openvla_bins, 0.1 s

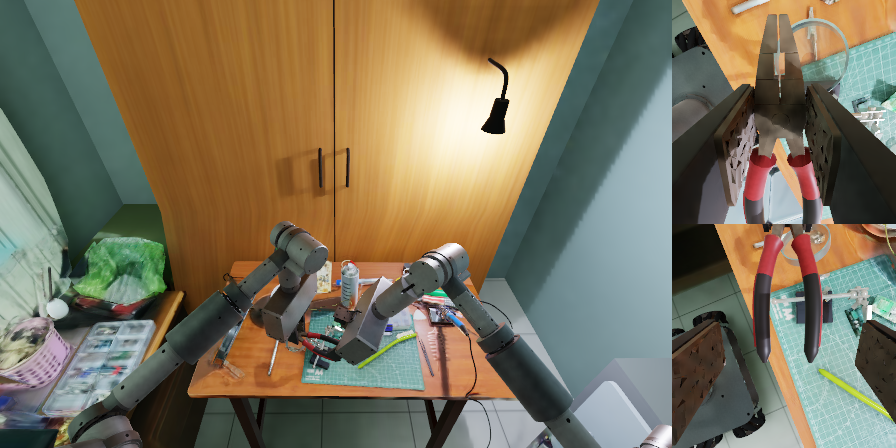R 11 251 691, -43 58 69, 40 -56 73, 69. L -92 256 749, 0 80 61, 40 -55 73, 24. Base. Camera 808, 0 -79 -61

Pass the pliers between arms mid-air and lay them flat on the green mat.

123 132 133 124 133 122 222 128 128 128 128 128 128 0 128 128 128
